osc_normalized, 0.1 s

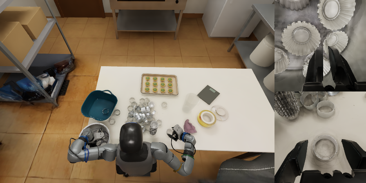R 170 -267 36, 56 59 -58, 73 -69 0, 60. L 77 280 39, -26 -10 -96, -91 -32 28, 10. Camera -193 -20 1123, 56 -1 -83, -3 -100 -1

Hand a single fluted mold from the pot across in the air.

[0.000, 0.000, 0.000, 0.000, 0.000, 0.000, -0.46, -0.005, -0.003, -0.012, 0.000, 0.000, 0.000, 0.76]
